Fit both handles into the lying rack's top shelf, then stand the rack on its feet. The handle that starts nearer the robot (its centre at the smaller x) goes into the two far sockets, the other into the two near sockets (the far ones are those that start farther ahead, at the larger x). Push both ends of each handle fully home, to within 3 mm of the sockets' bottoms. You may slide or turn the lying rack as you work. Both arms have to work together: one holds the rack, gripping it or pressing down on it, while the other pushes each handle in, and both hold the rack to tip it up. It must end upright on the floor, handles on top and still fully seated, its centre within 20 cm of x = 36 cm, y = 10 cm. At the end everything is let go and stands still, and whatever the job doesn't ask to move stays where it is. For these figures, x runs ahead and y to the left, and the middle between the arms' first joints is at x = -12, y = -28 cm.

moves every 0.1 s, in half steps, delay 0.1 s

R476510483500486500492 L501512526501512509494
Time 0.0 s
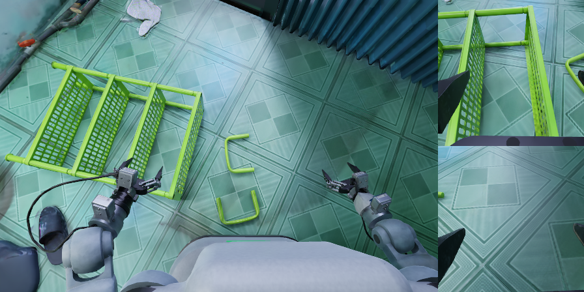C575 R611721292479557579596498527102e639629157 L444684287520558579597501474101e445639141

R452522468499474502492 L504522553501522515494
R457528465497478501494 L504520548502520513495
R456528463497476501491 L504522548502520513493e420502552
R445528459499470502492 L505528557501524515494e406496566
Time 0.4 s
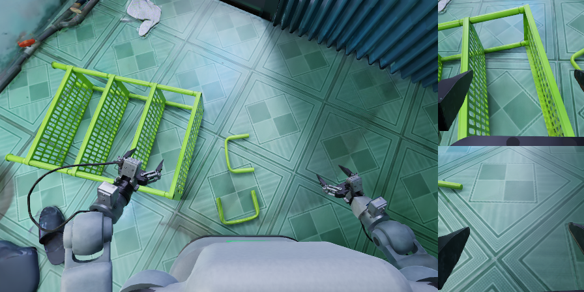C575 R603724287467557576591498541094e641627159 L444687295524559577592510463095e435641148

R457526465497476501494 L500522547500520513500
R457526465497476501491 L500522547500520513493
R447526464499472502492 L503526556500524517494
R456526467499478502494 L502520547502518513495
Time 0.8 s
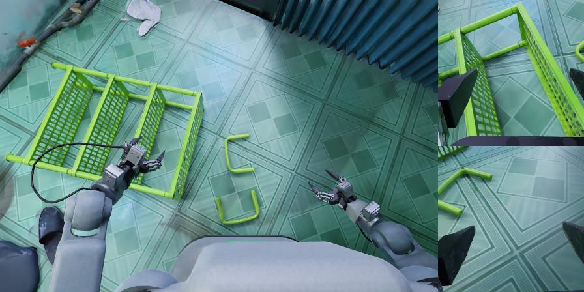C575 R594728281453557568582499557084e645627163 L445691306530562573584520449087e420641160

R456524467499476502491 L502524547502520513493
R446526461499470502492 L504530554500524517494
R456524467498476499494 L500520549502520513495
R456524467497476501491 L502522547502520513492
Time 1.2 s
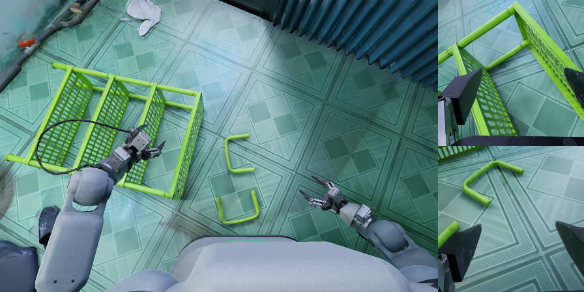C575 R585733274441556558570499571074e647628167 L445696316534564569572529437079e408639175

R446526461499470502492 L501530556500524517494
R458522468499478502494 L500520547499518515500e463482574
R458522468499478502494 L498522548502518513500
R448526462499470502500 L503526556503524516500
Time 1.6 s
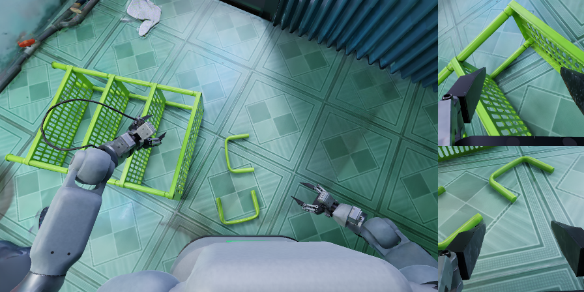C575 R576737268432556547557500582066e648631171 L446700326537567564559536428073e401637189

R456522469499476502500 L498522548499520515500
R458522470500476500500 L499520551499520515500
R448526460500472500500 L501526558502524518500
R456520469499478502500 L499520551502518513500
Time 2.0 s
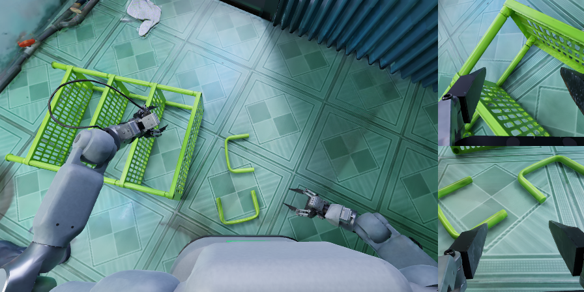C575 R566742260423556531538500593062e648637176 L447705337539572557539544419073e399638206

R454522469499476504500 L501520549500518511500
R448526462499470502500 L502524558501522515500
R455522471499478502500 L501518551502516513500
R455520471499478502500 L503518552502518513500
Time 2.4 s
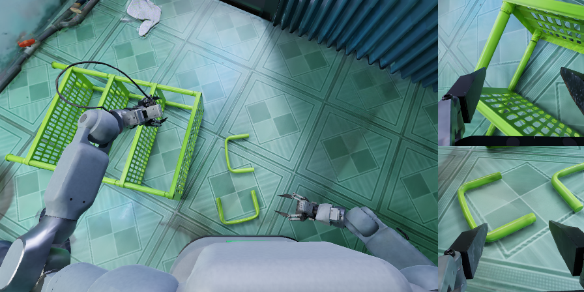C575 R558746254418555519523501597062e646643180 L447709346539575553525547415073e402642218

R448526462499472502500 L502526558501524515500
R456520469499476502500 L503518550500518511500
R457520472499478502500 L500518549502516513500
R456522467499476502500 L499522551501520515500
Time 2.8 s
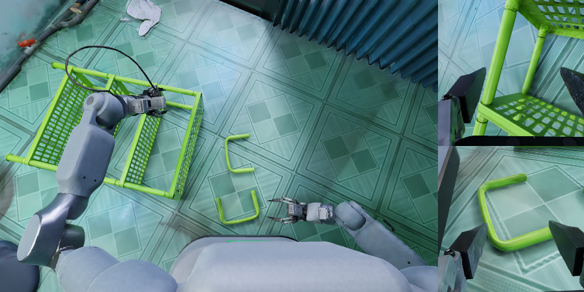C575 R549750248416554505506501600062e643649185 L447713356539579548508549413073e406645230

R454518469499476502500 L506520549500520511500
R474512482500486500500 L498510529500508506500
R478510486499490502500 L496510522500506506500
R478512479499488502500 L498512523499510508500
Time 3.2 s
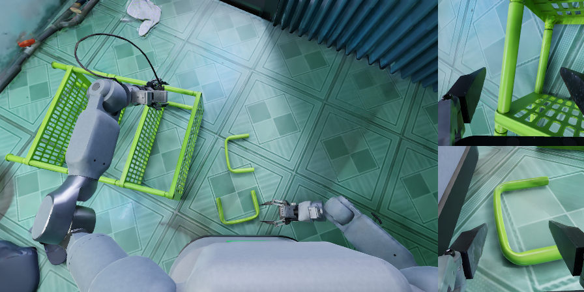C575 R543753244416554494493501600062e640654189 L448716363538581544495550414073e411646240

R475510480500488500500 L504510525500510506500
R482508485500490500500 L501508520501508504500
R483506488499492502500 L499508515501506504500
R487506489499492502500 L500508513
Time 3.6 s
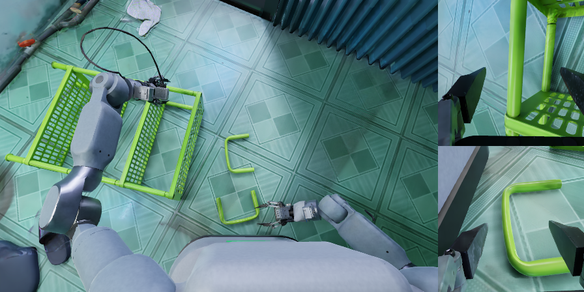C575 R539755241416553488486500599062e638657191 L448718368537583542486550414073e414646246

R487506489500492500500 L502506511499504504500
R489506490500494500500 L502506511499506504500
R488506487498494499500 L502504511
R490506488498494499500 L499504508501504503500
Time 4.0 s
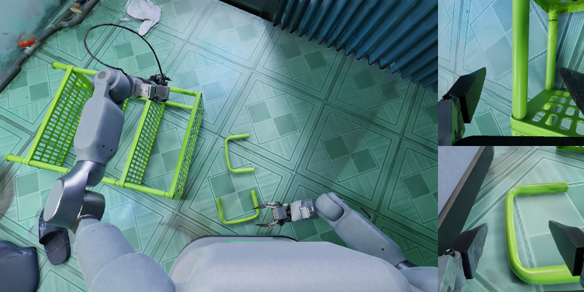C575 R537756240417553485482500598062e636659192 L448719370537583541483549415073e415646249

R492502493 L501504504
R498502495
R498502495
R498502495
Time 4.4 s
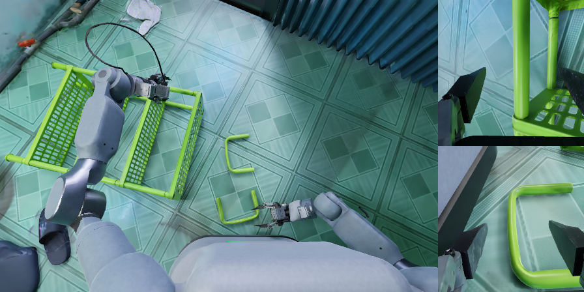C575 R536756239417553483481501598062e636659192 L448720370536584541481549415073e416646250

R498502495
R499500496
hold
hold
R488526493500500500486 L510522508500500500484
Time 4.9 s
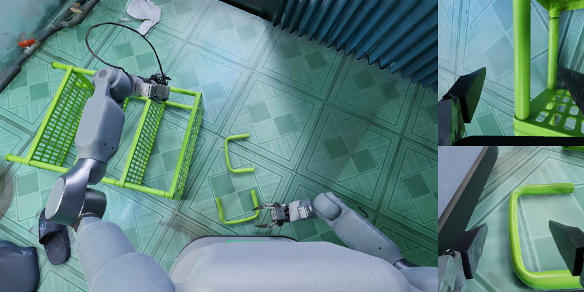C575 R536756239417553483480501598062e635660193 L448720371537584541481549415073e416646251

R476554489500498500486 L517542517500498500484
R470564489499500502490 L524552515498498499489
R469558493500500500491 L518548515498500499490
R467554490498500499493 L515544516498500499492
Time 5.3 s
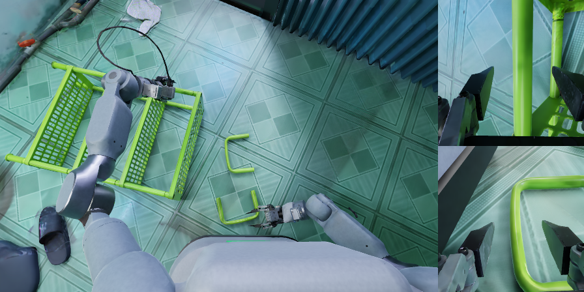C575 R531767236417553482479500598047e628666194 L452728374537584541481550415056e421648254

R464538493500500500493 L512540515498498499490
R470530494 L510534512500498500494
R484516498500502500460 L502518505500498500460
R496506501500502500460 L498506499500500500460
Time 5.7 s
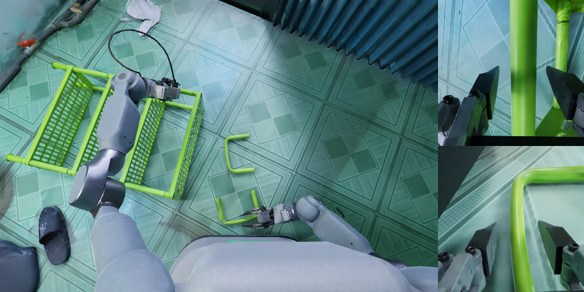C575 R525773235417553482479501598035e623669195 L455734376537584541482550415042e426649258

R503502503500502500471 L496500499500500500464
R501500503500500500483 L496502499497500501480
R501500503500500500483 L496502499497500501479
R501500503500500500483 L496502499500498500479
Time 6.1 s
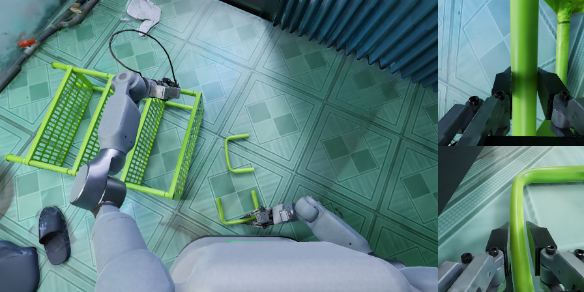C575 R524773235417553482479501598017e622670195 L455734377537584541482549415021e426649258

R501478503 L497502497
R501458503
R499464502
R500468506
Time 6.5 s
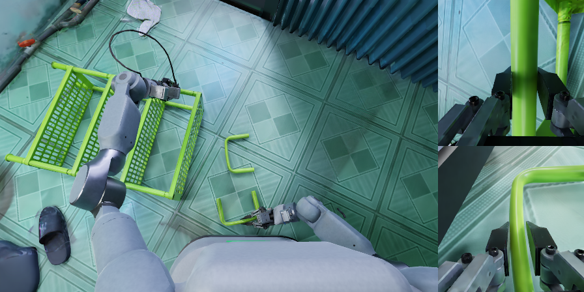C575 R524768234417553481478501598017e625668194 L455734377537583541482550415021e426650258

R502468507
R503468510
R501474509
R503478510
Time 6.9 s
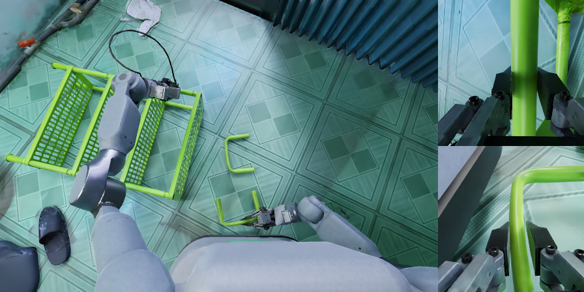C575 R524764234417553481478501598017e627666193 L455734377537583541482550415021e426650258

R504482508
R504484508
R504486508
R503486510
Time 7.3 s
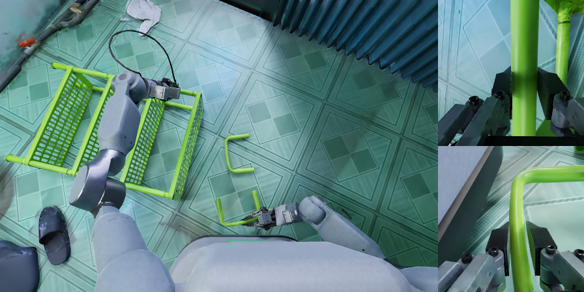C575 R524760234417553481478501598017e629665192 L455734377537583541483550415021e426650258

R503486510
R504490508
R504496508
R504498508
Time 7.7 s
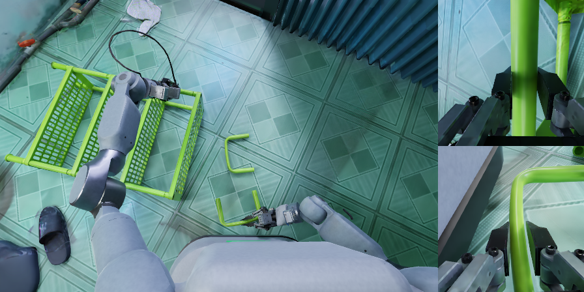C575 R524758234417553481478501598017e630664191 L455734377537583541483550415021e426650258

R504498508
R504498508
R505498510
R504500508
R501500504
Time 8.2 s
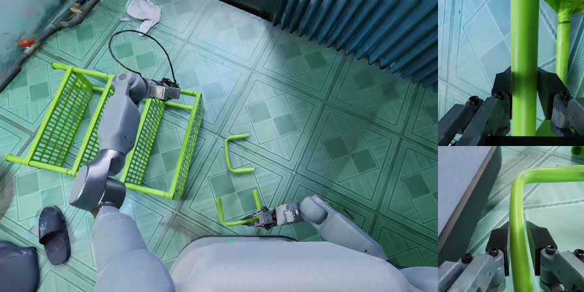C575 R524758235417553481479501598017e630664191 L455734377537583541483550415021e426650258

hold
hold
R506490530507496492490 L500484500
R512478555514490484490 L500466500
R509470563516488485490 L502458505
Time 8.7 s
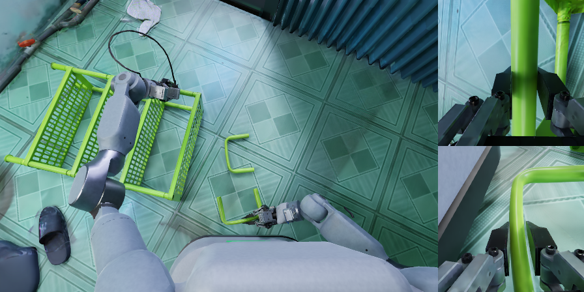C575 R526758238420557481477500597017e630664193 L454734375536584540483548414021e425650257

R506470561518488485490 L517462517504504499490
R509472565519486481490 L529470519505504498490
R505472557516488485490 L534474518505504498490
R503472552514488486490 L541476517505506498490
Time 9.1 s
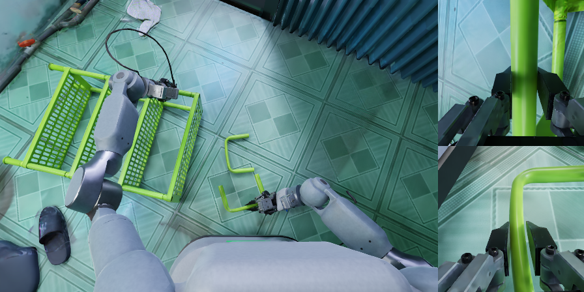C575 R529752254431570484468490594017e632664201 L454732374535585539482547414021e424649257

R505474551515486482490 L545478516505508498490
R503474550516486485490 L544476518505508498490
R503474550516486485490 L549474518506508496490
R506476553515484482490 L556474520506508496490
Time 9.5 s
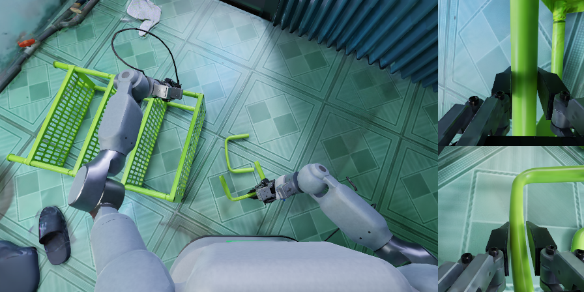C575 R531748263440579486460486590017e632665208 L458733374536585538480547414022e425650257

R501474551514486486490 L555476518505508498490
R500474553514488484490 L559474519505508498490
R506476553515486482490 L557474518505508498490
R501474549515486486490 L553474519505508498490
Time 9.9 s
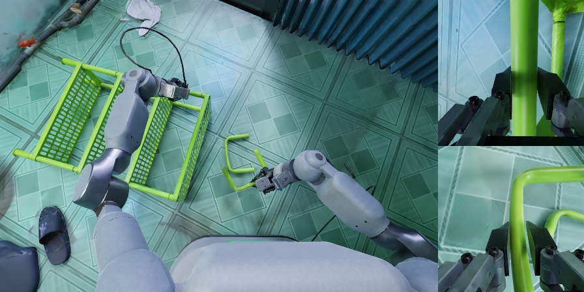C575 R534744275453587490450483585017e631666218 L465733374537585537477547415022e428650259

R503476550516486485490e502488566 L551474518505508498490
R504476554516486480490e501484579 L549474518506508496490
R507478551515486482490 L544474518506508496490
R506488553515486482490 L541474517505506498490
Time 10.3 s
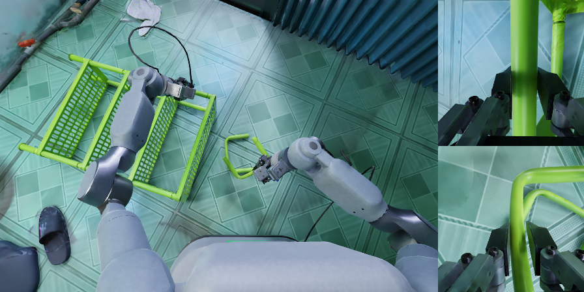C575 R537738288465593497441480578017e630664230 L472732374539585535474547415022e430651260

R507496558516484480490 L538476518505506498490
R504498548512486483490e495478566 L534476517505506498490
R508508548512486483490e499472568 L534476517505504498490
R515516559516484478490 L533476516505504498490
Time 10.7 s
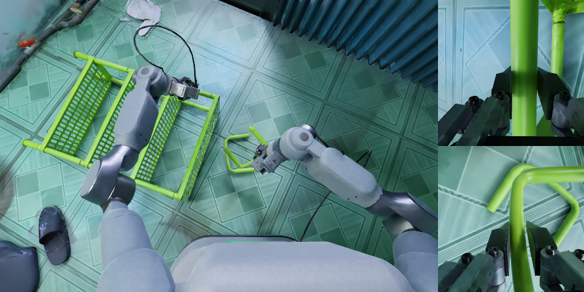C575 R538736299476597504432480570017e628662242 L475732375539585534472547416022e431651261

R511514551515488482490 L533476516505504498490
R507514547512488483490 L528476516505504498490
R514516556514486478490e483476558 L522474516506504496490
R510514548513488481490e489472555 L519474518506504496490
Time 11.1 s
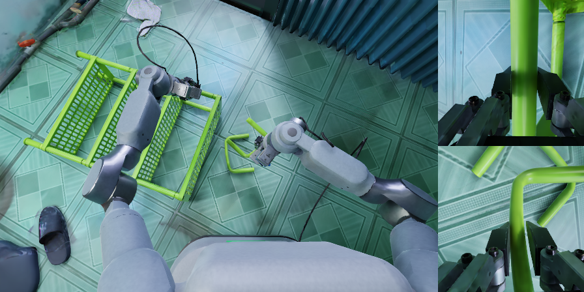C575 R541738313490598515423483561017e624659252 L478733374540585534472547416022e432652261

R513514553515486482490 L517484517505502498490
R515516559516484478490 L517494519505502498490
R510514548513488481490 L514500514
R510514548513488481490e479480541 L512502508
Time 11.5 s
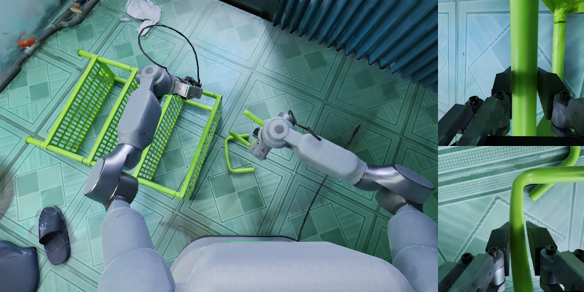C575 R543740324500597525417486553017e621656260 L479733375540585535472547417021e433652262

R515518559514486478490e476476544 L509500510
R513514553513488481490 L508500507
R513514552513488481490 L508498507
R517516559516484478490 L509500505
